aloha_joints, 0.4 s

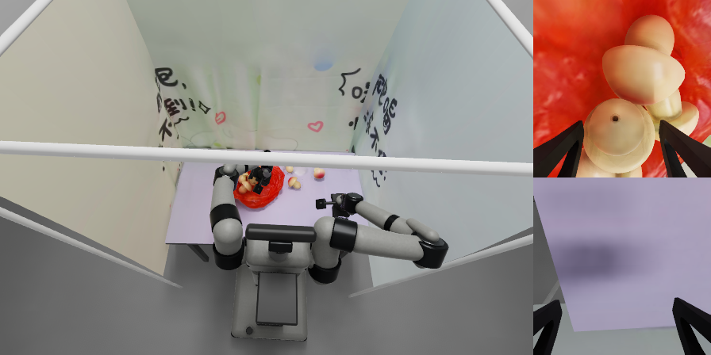R joints -64 96 -86 -139 -5 34 -52, 258 -276 155, 1 -1 -100, 100 -1 1, 88. L joints -67 8 -86 -54 -50 -49 -71, 467 125 57, 10 51 -85, 17 83 52, 61. Camera -198 27 1230, 50 2 -86, 5 -100 0
[-1.172, 0.140, -1.506, -0.951, -0.877, -0.861, -1.236, 0.68, -1.108, 1.678, -1.496, -2.434, -0.084, 0.586, -0.912, 0.98]

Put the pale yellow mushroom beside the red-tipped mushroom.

[-1.155, 0.137, -1.503, -0.940, -0.903, -0.863, -1.208, 0.70, -1.108, 1.678, -1.496, -2.434, -0.084, 0.585, -0.912, 0.99]
